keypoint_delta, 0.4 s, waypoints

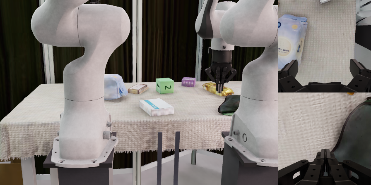R 327 298 1180, 0 100 0, 99 0 -12, 1. L -158 68 1150, 2 100 1, 3 1 -100, 85. Camera 375, 0 26 97, 100 0 0

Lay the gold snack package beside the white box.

R509495537454500497545500500
